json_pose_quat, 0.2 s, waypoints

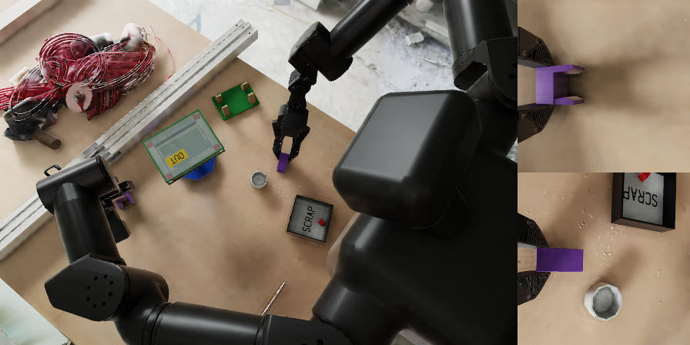R 274 -117 21, -21 45 -87, 90 43 0, 26. L 583 271 20, 23 -11 -97, 41 91 0, 42. Camera 137 185 964, 17 -22 -96, -79 -62 0
{"right": {"position": [0.274, -0.117, 0.021], "rotation": [0.218, -0.517, -0.816, -0.137], "gripper": 0.026}, "left": {"position": [0.583, 0.271, 0.020], "rotation": [0.126, 0.209, 0.969, -0.029], "gripper": 0.042}}

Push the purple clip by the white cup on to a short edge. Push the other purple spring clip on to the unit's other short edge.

{"right": {"position": [0.275, -0.115, 0.045], "rotation": [0.217, -0.515, -0.817, -0.139], "gripper": 0.000}, "left": {"position": [0.585, 0.271, 0.043], "rotation": [0.128, 0.210, 0.969, -0.029], "gripper": 0.000}}
